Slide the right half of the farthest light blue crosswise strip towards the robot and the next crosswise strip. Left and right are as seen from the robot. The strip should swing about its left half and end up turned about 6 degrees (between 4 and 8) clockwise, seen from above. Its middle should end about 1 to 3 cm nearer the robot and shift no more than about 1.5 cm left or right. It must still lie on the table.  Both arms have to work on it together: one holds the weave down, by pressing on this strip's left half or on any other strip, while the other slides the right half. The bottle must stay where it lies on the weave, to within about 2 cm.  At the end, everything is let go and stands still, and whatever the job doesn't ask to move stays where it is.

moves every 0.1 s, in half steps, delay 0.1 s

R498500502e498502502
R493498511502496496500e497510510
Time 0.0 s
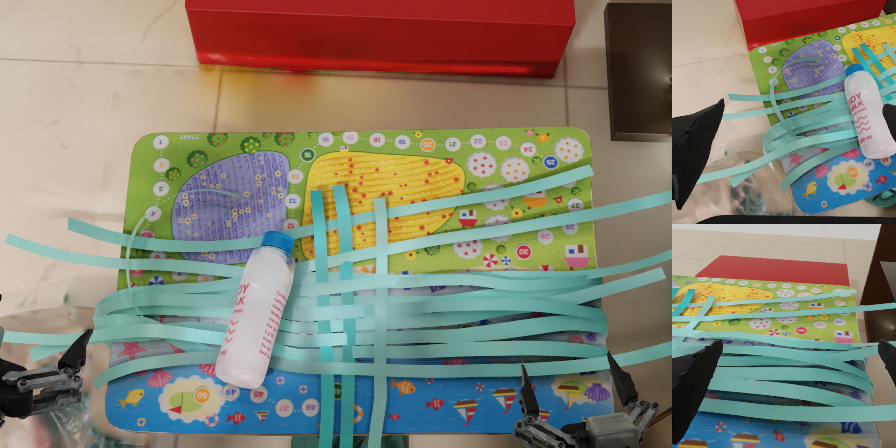C567 R561745318488522597599501513093e587725157 L432710315524558578595503469093e374667177

R484498520503490490500e492520521
R477502530504486483500e489528531
R474504541504486480500e484536544
R469506547504484478500e481542554
R465508554502480476500e478544564
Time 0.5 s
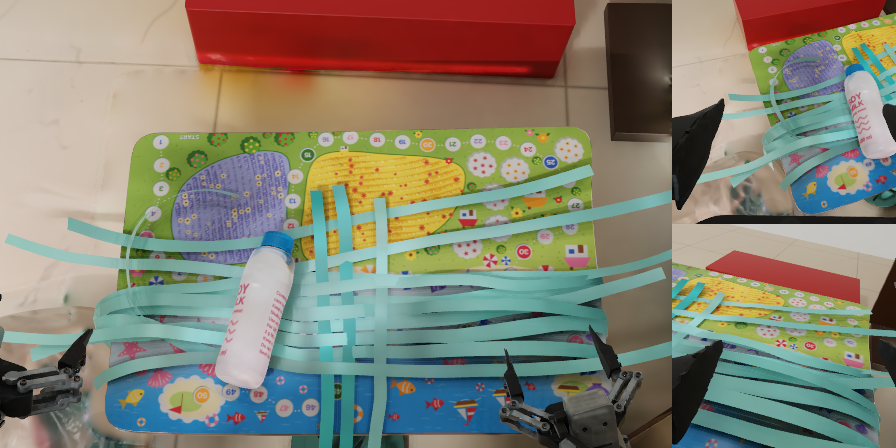C567 R554745326479521595596484525093e584732166 L432710315524558578595503469093e374667177

R468514559499480472500e477546575
R474514565499482470500e476546583
R476518567495484468500e475542589
R485520570493486469500e471538597
R489516573491488469500e472534601
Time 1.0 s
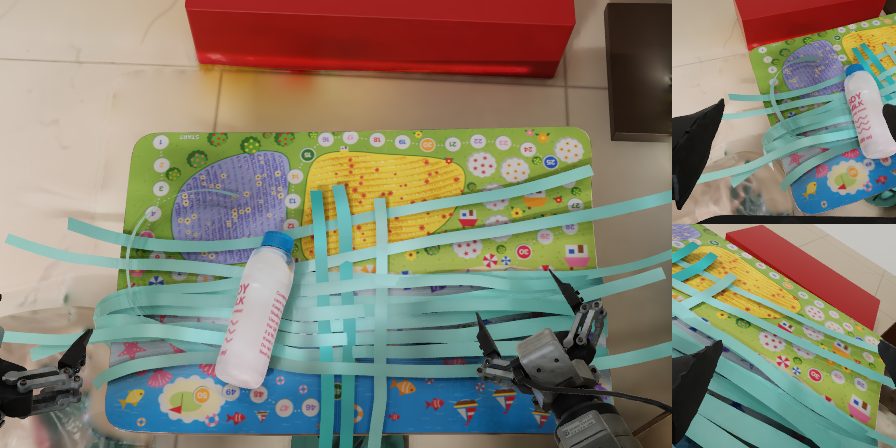C567 R547750342471532590581459541093e578742186 L432710315524558578595503469093e374667177

R499514572489492471500e472526605
R503506572487494473500e470518607
R511502569485498473500e470512607
R515492567488502477500e472504605
R514486559486504481500e474498599
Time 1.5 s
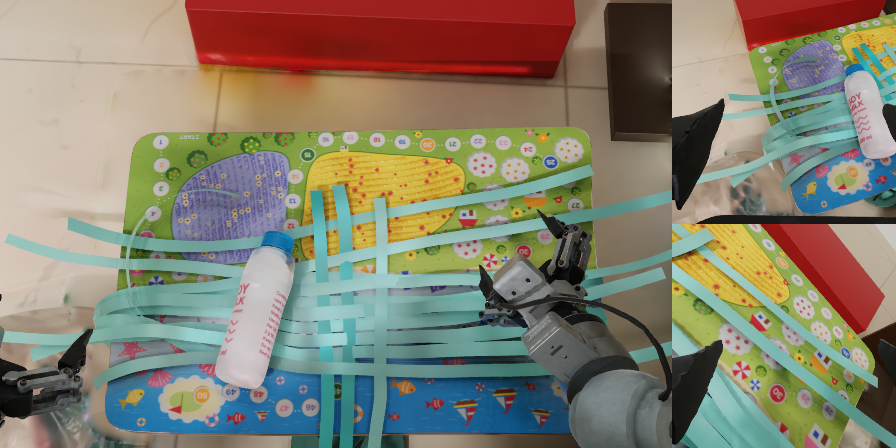C567 R550752359479550584566444550093e571747212 L432710315524558578595503469093e374667177

R515482553486504483500e475492593
R515474549488504485500e478488585
R514476539489506489500e481486574
R509474533491506493500e482486562
R507478525493506495500e485486550
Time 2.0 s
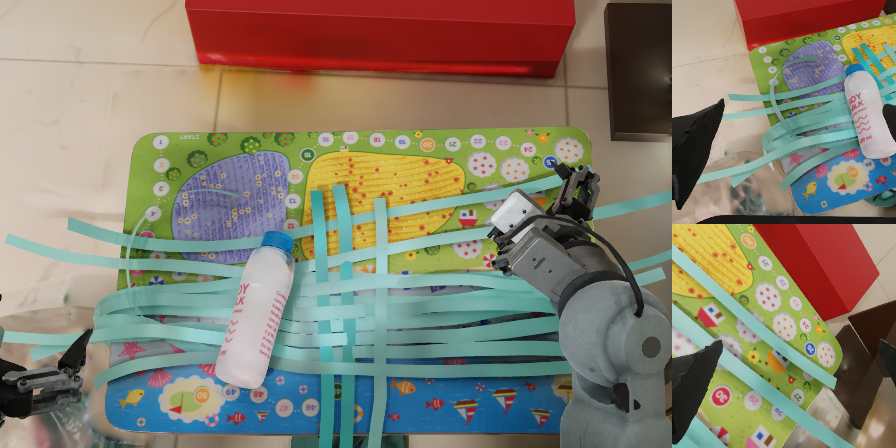C567 R554747369489561579562442553093e566745231 L432710315524558578595503469093e374667177

R506484518496504496500e489490535
R501492510496502498500e494494521
R500496504e497496510
hold
hold
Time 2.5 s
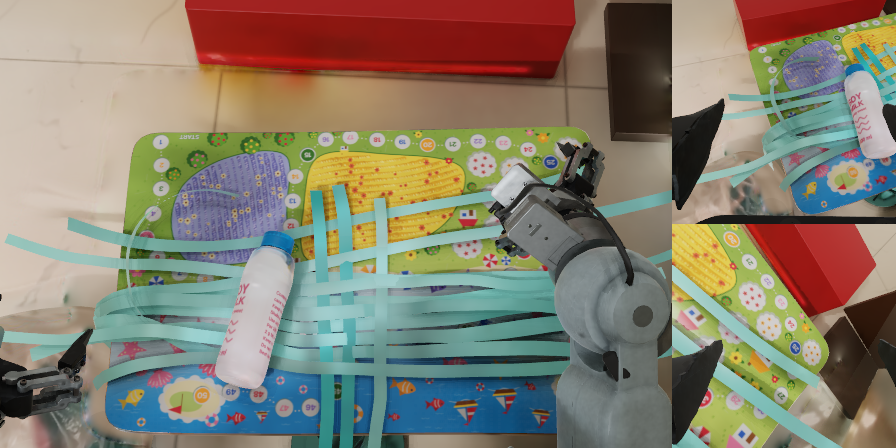C567 R555744372493563577562442553093e564743238 L432710315524558578595503469093e374667178

hold
hold
R501506510498500498477 L510516517496504502477
R502510518496500498477 L520532536492508505477
R500514522494500499460 L527544546488510505460
R502516524494500499471e519488526 L525548548488510505471
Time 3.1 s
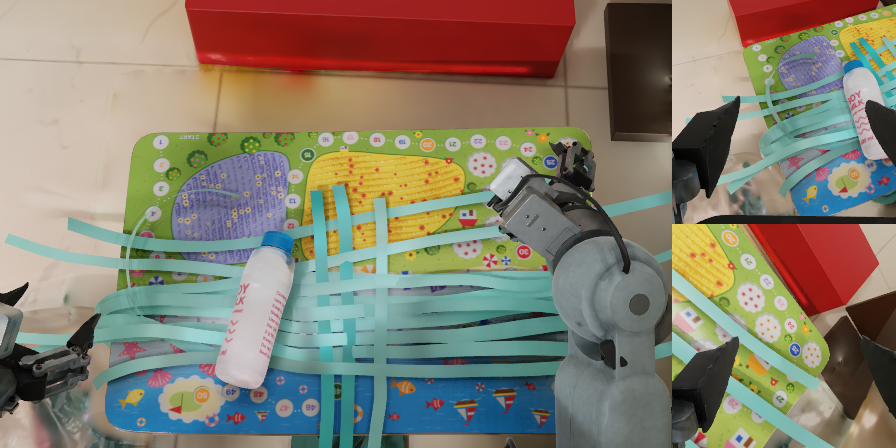C567 R556746375493565575561443555065e564741241 L435714321526562574593504464066e371665189

R502516524494500499482e522488524 L523548548488512505481e481474596
R508516523494500499471 L521550546488510505470
R504516524494500499475 L521548550491510507475
R506516521494500499483 L521546548491510507483
R504518520494498499472 L521550546488510505471
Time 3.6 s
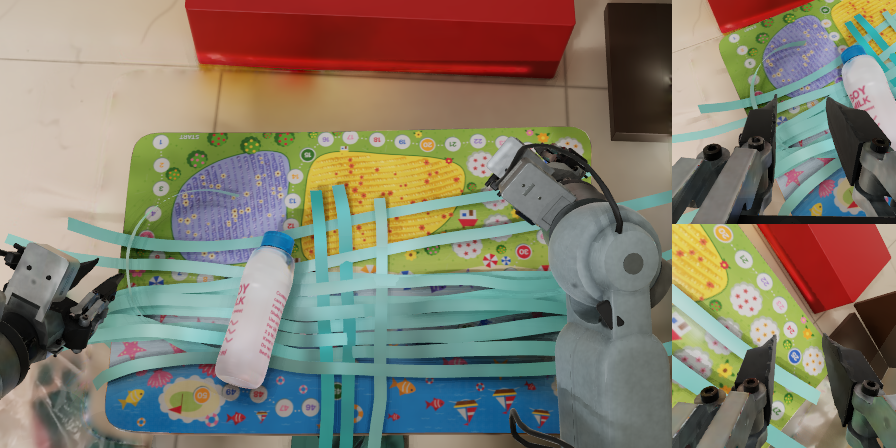C567 R556749381494569572561446558025e566738248 L442726333530570565588506454026e368661213

R504518522494498499476 L518554544489510507475
R506518521494500499485 L516556543489510507485
R504520520 L518556542489510507500
R502522520494498499500e512488519 L516558543489510507500
R502522518494498499500e514486523 L516558541489510507500
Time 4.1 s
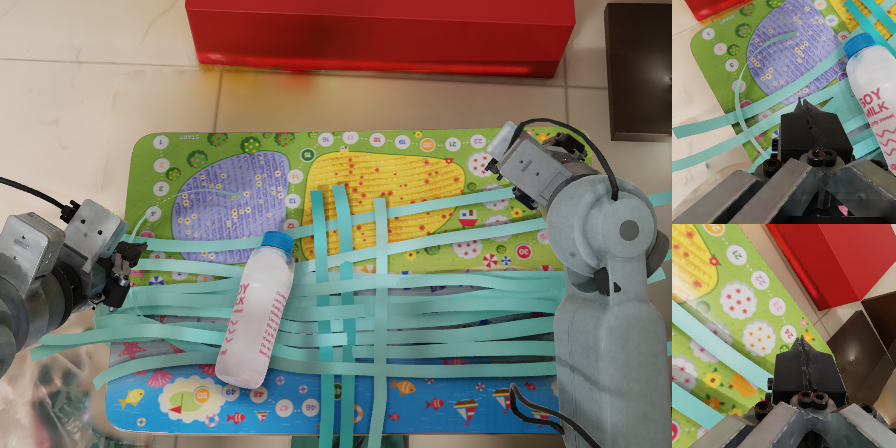C567 R556754386494572569560448560000e567736253 L448737343532576556583505445000e370659233

R508520517494500499500 L512560539489510507500
R506524516494500499500 L514562539489510507500e534482581
R504522516494500499500 L512562537489510507500e538476581
R501522514 L508556535491510507500
R499522512496498500500 L501552530493506507500
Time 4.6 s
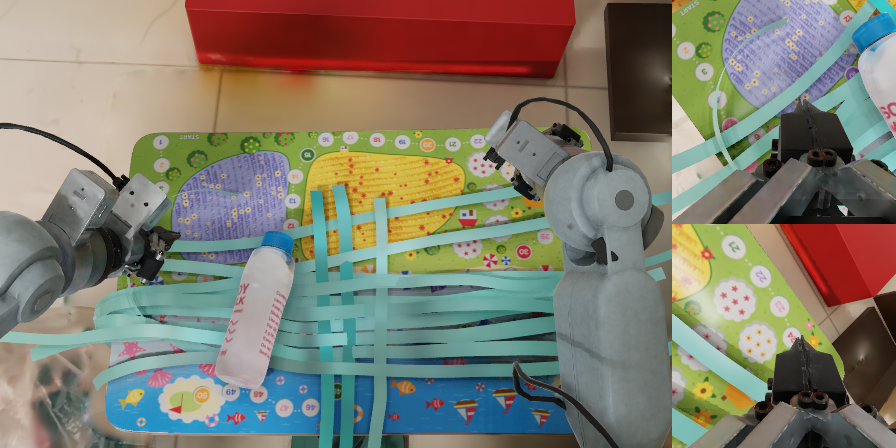C567 R557759390494576565560451563000e568733258 L454753353533584544576504435000e379657255

R501520508494500501500 L502548522492506505500
R503514506 L504538516494506503500e530484543
R500510504498500498500 L502528516496504502500e528478537
R500510504e511496505 L497522512496502504500
R500506504e511496505 L499520508498502502500
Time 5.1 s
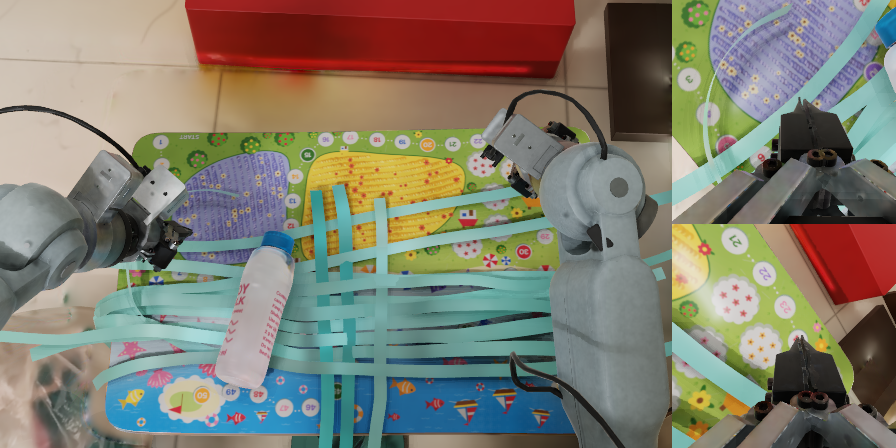C567 R557763392494578562559453565000e567731260 L455762358532587538573503432000e386655265

R506506501498500498500 L500518504498502502500
R504506502 L498518502496502502500e520484520
R504506502 L502516504e522478524
R504508502 L499512506498502502500
R502506502 L498514504
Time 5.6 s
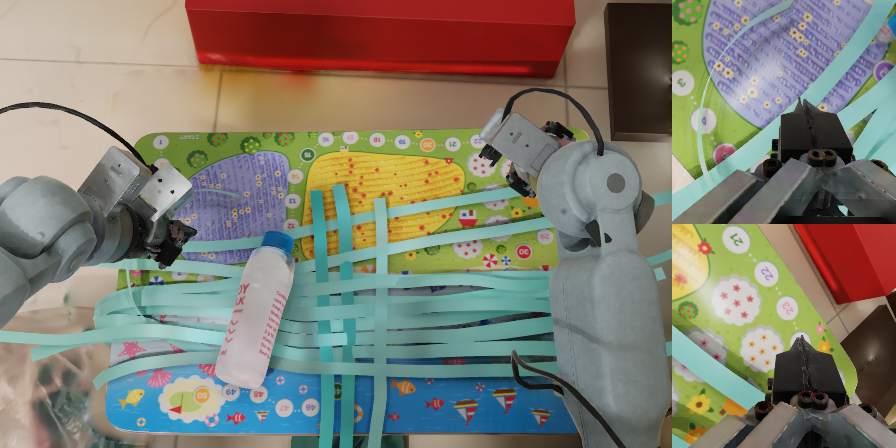C567 R557764392494579562559453565000e568731260 L456765358532588536572502430000e390653269

R502504502 L498508504
L498506500
hold
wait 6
R498506502498500500500 L502514498
R496514504 L502526496
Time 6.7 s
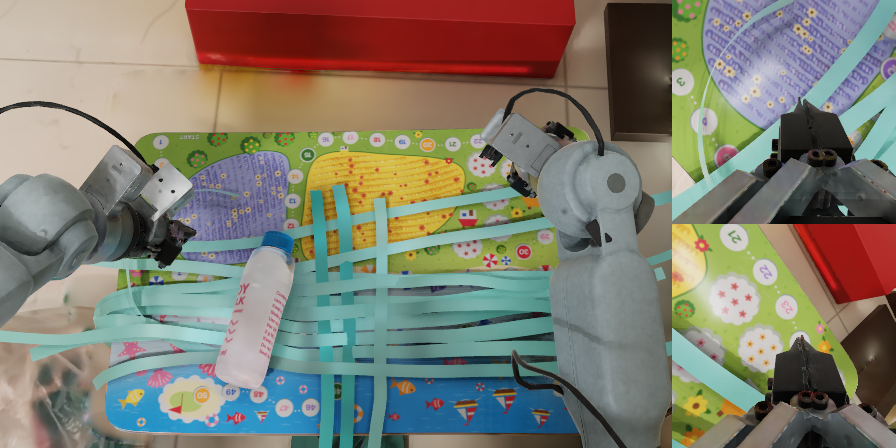C567 R558765392494579561559453566000e568731260 L455767359532588535572502430000e391653271

R495520507498502502500 L498532496
R496524504 L496530498e513502513
R498524502 L498522500e513496513
R500524500 L498514500
R498524498498502502500 L498506504
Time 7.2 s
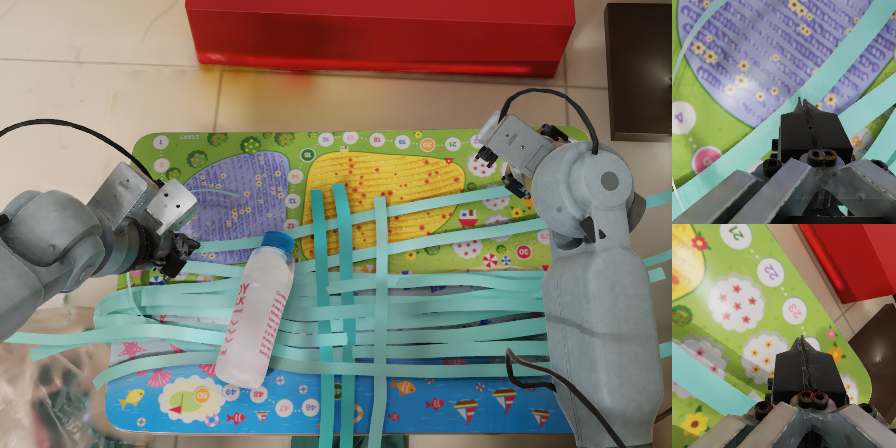C567 R557770394494579561560454565000e567731261 L456774358532588535571502430000e393655273

R500520498 L498506500
R500512496 L498506498
R501508492 L498508496
R503502486e515508486 L498506496
R504498480e518510482 L497506494e507492505
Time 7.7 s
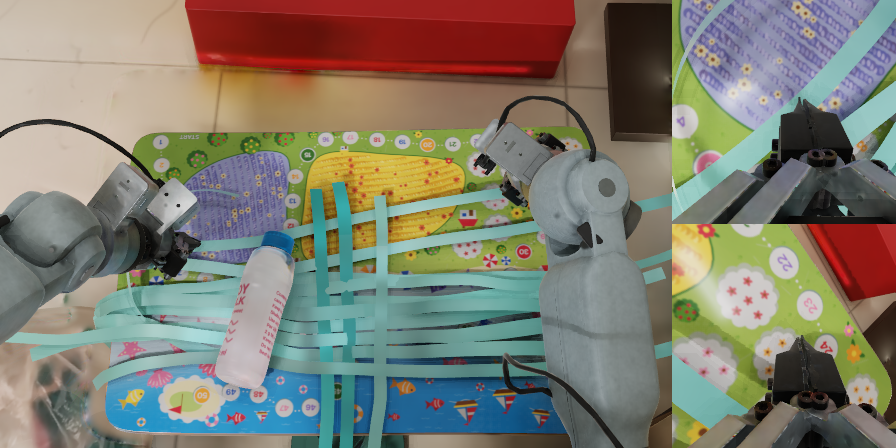C567 R557774392494580560561455565000e566732259 L456774358533588536571502430000e394655273

R509498473 L497506494e507490507
R507498469 L497506494
R507498469 L497506494
R507498473 L497506494
R506498479 L497506494
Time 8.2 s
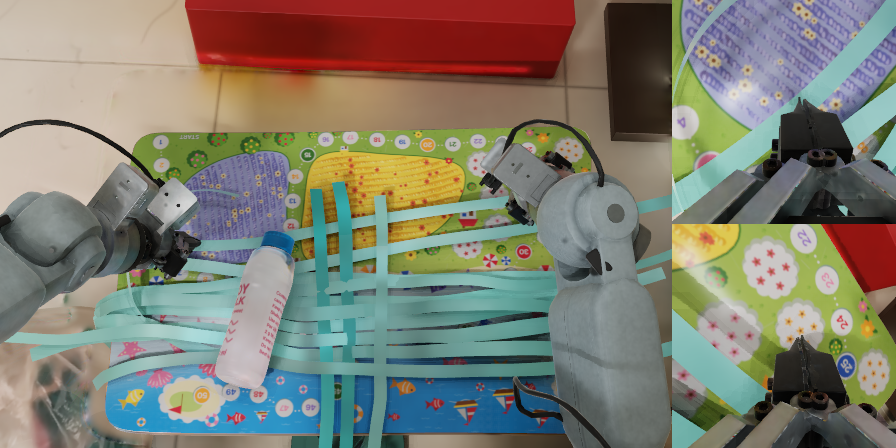C567 R558774385494579560561455565000e570735254 L456774359533587536572502430000e394654274

R506498483 L497506494
R504498483 L497506494
R504500483 L497506494
R505500485 L497506494
R505500487 L497506494
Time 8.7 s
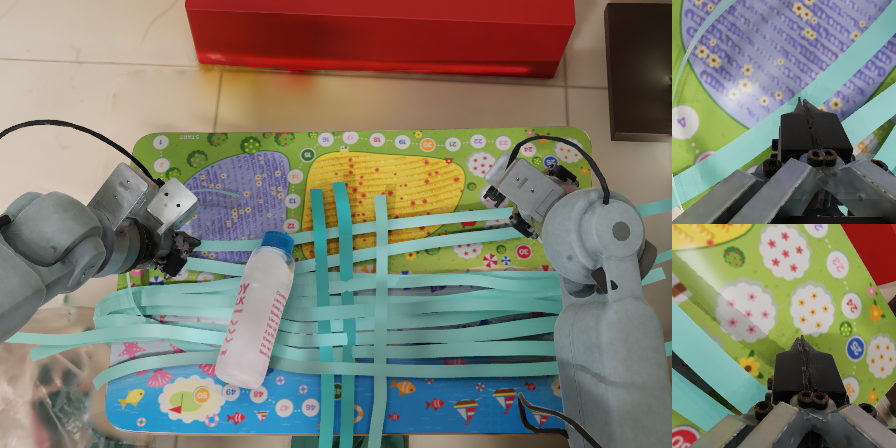C567 R559774382494579561561455565000e571737250 L456774359533587536572502430000e394654274

R505500485 L497506494e507492505
R503500490e493506491 L497506494e507492505
R504500496e491504495 L497506494
L497506494
L497506494
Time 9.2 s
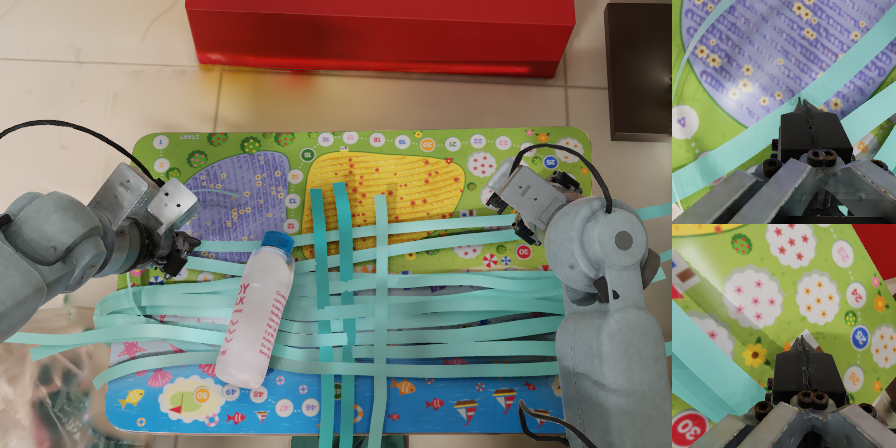C567 R560774380494579561561455565000e570738249 L456774359532587536572502430000e395652275

L497506494
L497506494
L497506494
L497506494
L497506494
L497506494
L497506494
L497506494
L497506494
R500500498 L499480510
R500500496 L503454526
L506436542
R500478500506500499518 L503410546506502499518
R500458502510502501518 L496398539504502500518
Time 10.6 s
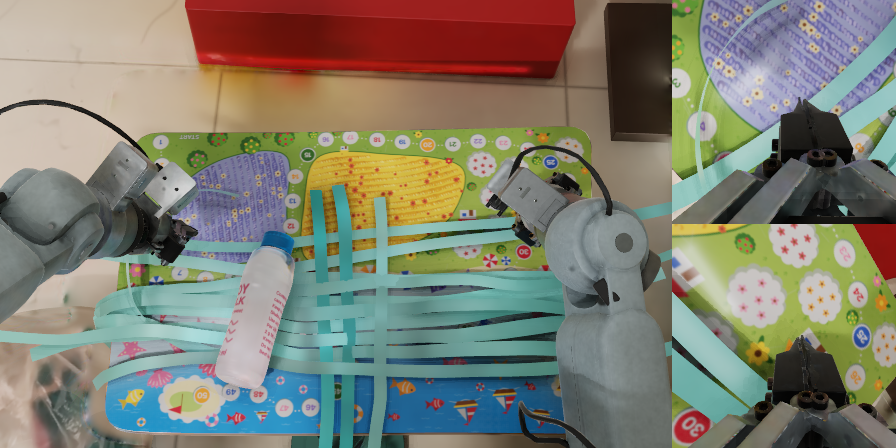C567 R559772379494579561561454565002e570738247 L455766361531589533571501430002e396648274

R502432502516502502540 L486398525506500497540
R506414499522502502540 L479408512506498497540
R505410491522502502540 L478426496502500498540e489446471
R504416483522502502540 L481436490504500498540e495446474
R504440483516500500540 L483456494504500500540
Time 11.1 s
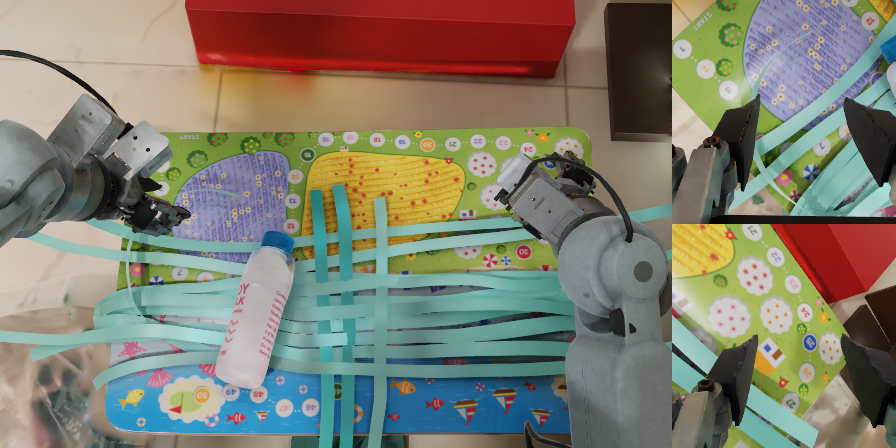C567 R559755378493569572562446557058e571740243 L450749362532589534571501430058e393638269

R505464485508500499528 L494474497504500498529
R505476489506500499514e489506489 L498482498502500498515
R503482492e487506489 L498480502502500500505e508476495
R499486492502502502500 L498478504e512470499
R501486494 L503480506
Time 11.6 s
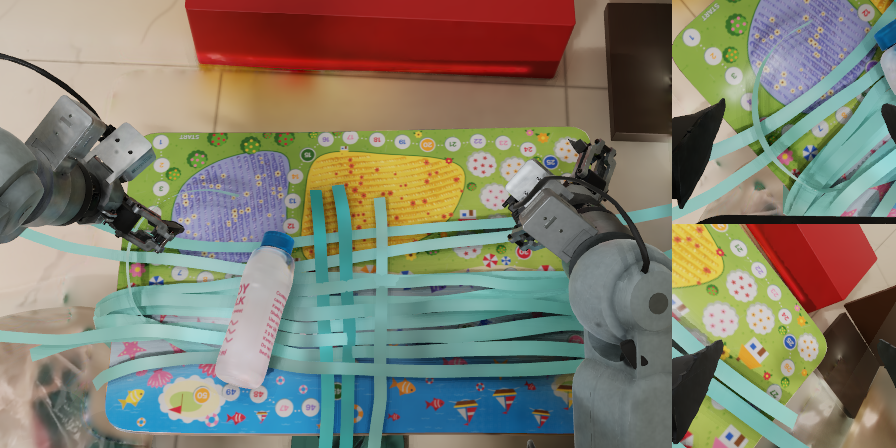C567 R560747375493563577562442553092e570742239 L447745359531589534571502430092e393633266

R501490494504500502500 L502484504
R501490492 L502484504
R503490492 L500482504e508480495
R502492496 L501484506e508480499
R504498500 L505486510
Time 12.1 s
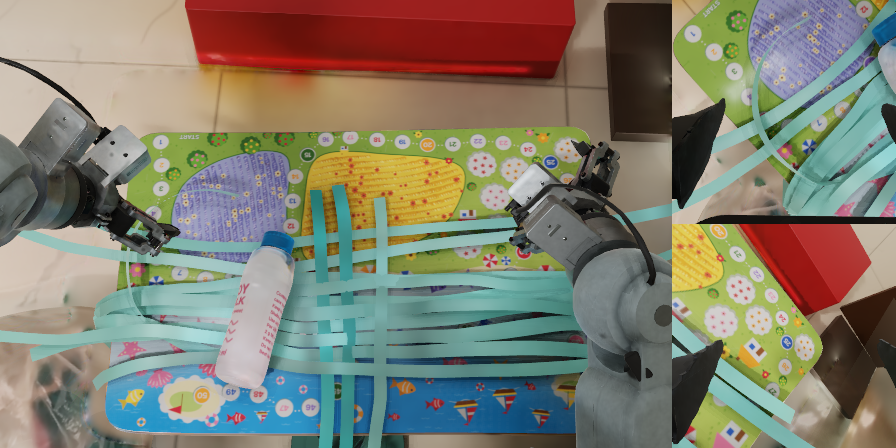C567 R560744373493562578563442552092e570742237 L446744358531589534572502430092e394630265

L507486509
L507486509
L505488510
L505492506
L502494504
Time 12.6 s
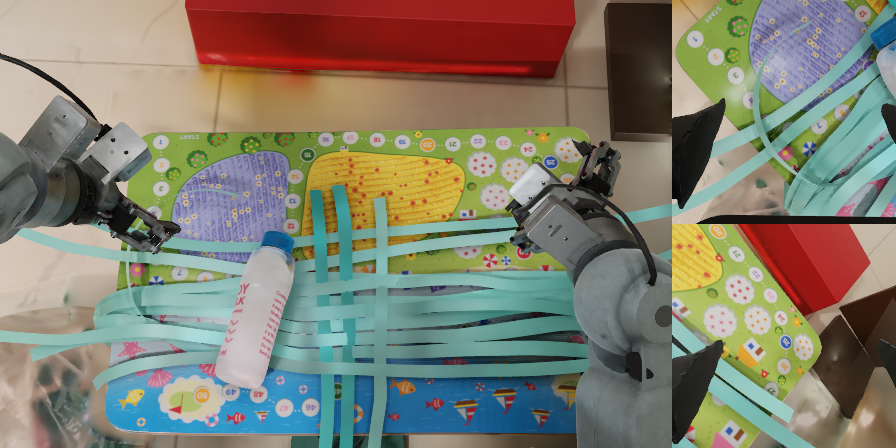C567 R560744373493562578563442552092e570742237 L447743359531588535571502430092e394629265

L502496504
hold
hold
hold
hold
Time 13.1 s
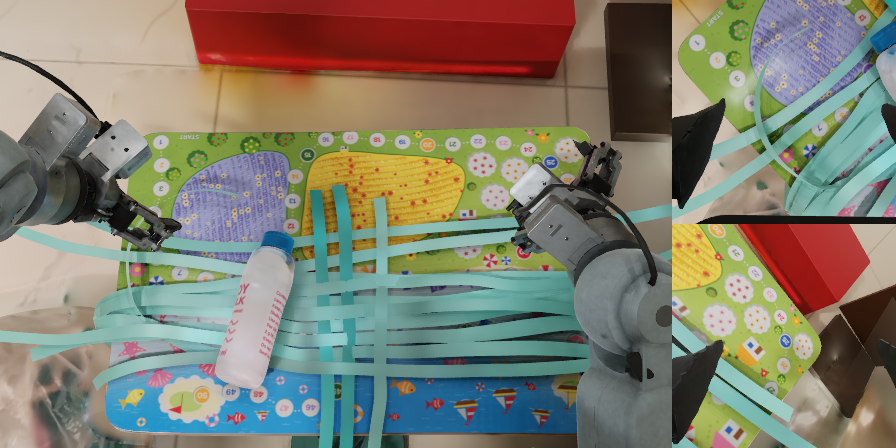C567 R560744373493562578563442552092e570742237 L447742359532588535571502430092e394628265

hold
hold
hold
hold
hold
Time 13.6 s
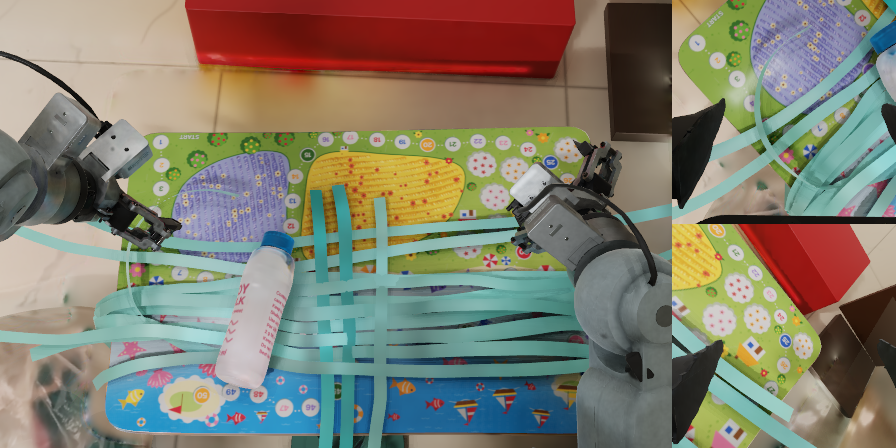C567 R560744373493562578563442552092e570742237 L447742359532588535571502430092e394628266

hold
hold
hold
hold
hold
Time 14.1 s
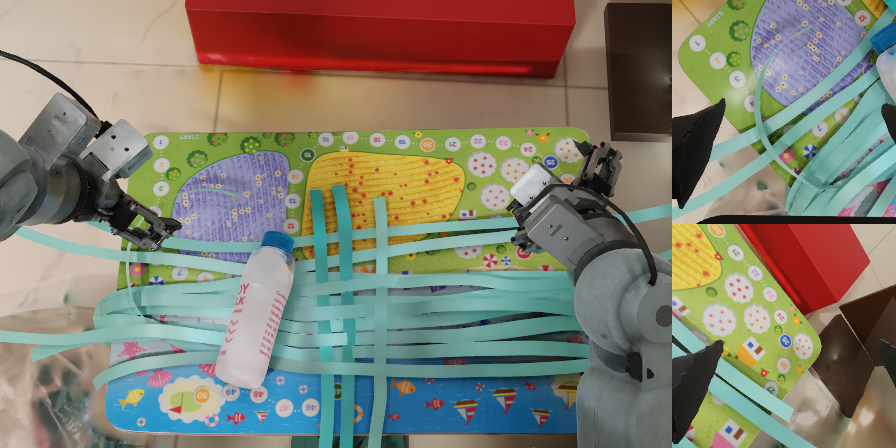C567 R560744373493562578563442552092e570742237 L447742359532588535571502430092e394628266

done
